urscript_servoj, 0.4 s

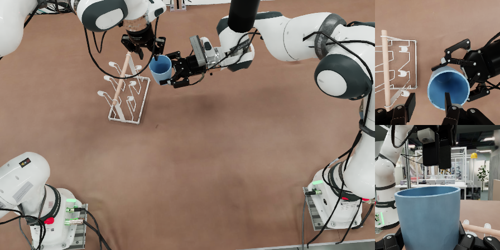R joints 32 32 8 -109 110 112 -145, 412 102 254, -20 98 -2, 98 20 -1, 72. L joints 38 24 -92 -108 24 109 -48, 420 124 352, 3 -7 -100, -23 -97 6, 48. Camera -184 28 1153, 39 -2 -92, -7 -100 -1
servoj([0.5578, 0.5606, 0.1461, -1.9035, 1.9143, 1.9523, -2.5361]) # right
rq_move(48) # right
servoj([0.6573, 0.4152, -1.6081, -1.8862, 0.4227, 1.9044, -0.8344]) # left
rq_move(118) # left

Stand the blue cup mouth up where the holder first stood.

servoj([0.5578, 0.5614, 0.1462, -1.9019, 1.9143, 1.9523, -2.5361]) # right
rq_move(162) # right
servoj([0.6670, 0.4150, -1.6118, -1.8847, 0.4225, 1.8961, -0.8319]) # left
